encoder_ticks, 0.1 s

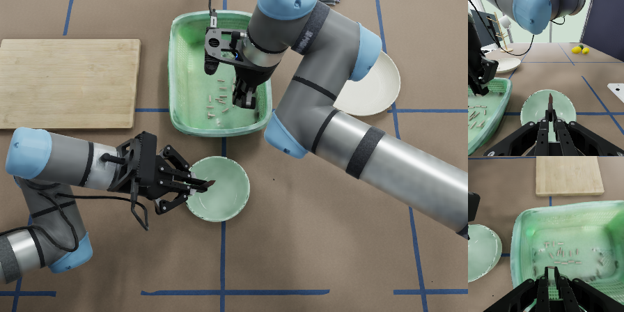R joints 41 -37 62 -66 123 -24, 590 -39 74, 0 21 -98, 100 -1 0, 16. L joints -30 -123 -68 -181 -118 -5, 393 38 79, -2 -82 -57, -100 2 0, 11. Camera 189 -18 796, 35 -1 -94, -1 -100 1
2514,1629,2754,1302,3443,1770,16,1710,650,1271,-14,700,1996,11

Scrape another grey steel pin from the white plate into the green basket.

2514,1629,2754,1302,3443,1770,3,1710,650,1271,-14,700,1996,0
